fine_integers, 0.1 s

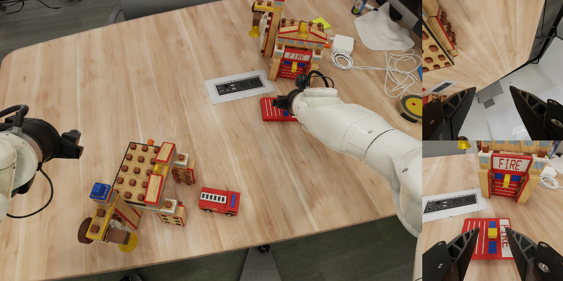R 651 -427 64, 69 -16 -71, -23 -97 0, 47. L 536 186 302, 77 -1 -64, 33 87 38, 65. Camera 171 -46 744, 50 -12 -86, -24 -97 0
65098,-42689,6430,28061,-3256,11662,4738,53592,18570,30232,5929,22063,2680,6485

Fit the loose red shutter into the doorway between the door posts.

65810,-43091,5381,28055,-3261,11568,4598,53588,18583,30216,5931,22052,2689,6538
